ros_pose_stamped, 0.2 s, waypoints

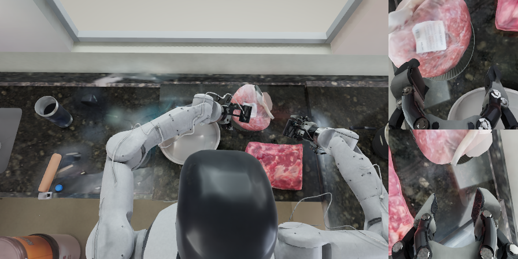R 473 -381 149, 59 43 -69, 81 -33 49, 57. L 504 -143 140, 17 -64 -75, -92 16 -35, 93. Camera 68 30 1164, 35 1 -94, 1 -100 -1
right_pose: {position: {x: 0.4732, y: -0.3808, z: 0.1491}, orientation: {x: 0.712, y: 0.580, z: 0.396, w: 0.018}}
right_gripper: {position: 0.0570}
left_pose: {position: {x: 0.5036, y: -0.1433, z: 0.1399}, orientation: {x: 0.557, y: -0.751, z: 0.331, w: 0.130}}
left_gripper: {position: 0.0933}

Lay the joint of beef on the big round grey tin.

right_pose: {position: {x: 0.4047, y: -0.4023, z: 0.1380}, orientation: {x: 0.768, y: 0.536, z: 0.350, w: -0.022}}
right_gripper: {position: 0.0931}
left_pose: {position: {x: 0.4769, y: -0.1575, z: 0.1450}, orientation: {x: 0.495, y: -0.790, z: 0.334, w: 0.137}}
left_gripper: {position: 0.0931}
